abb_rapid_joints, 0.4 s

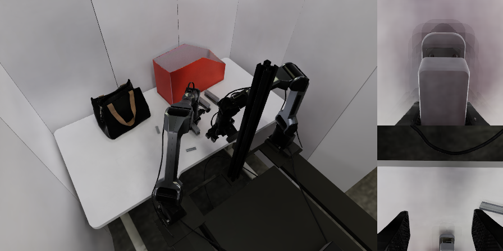R joints 68 97 -63 -9 59 -106, 128 -23 128, 13 -1 -99, -2 100 -2, 48. L joints -46 131 -99 1 64 -46, 313 -8 25, -5 3 -100, 0 -100 -3, 27. Camera -331 437 992, 53 -35 -78, -55 -84 0
T_ROB_R: MoveAbsJ [67.5,96.8,-62.8,-9.5,59.4,-106.4], vmax, fine, tool0;
T_ROB_R: g_MoveTo 48.4;
T_ROB_L: MoveAbsJ [-46.3,131.3,-99.3,1.0,63.8,-46.4], vmax, fine, tool0;
T_ROB_L: g_MoveTo 26.8;

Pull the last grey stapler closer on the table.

T_ROB_R: g_MoveTo 48.5;
T_ROB_L: MoveAbsJ [-46.7,132.4,-101.6,2.0,63.5,-48.6], vmax, fine, tool0;
T_ROB_L: g_MoveTo 0.0;
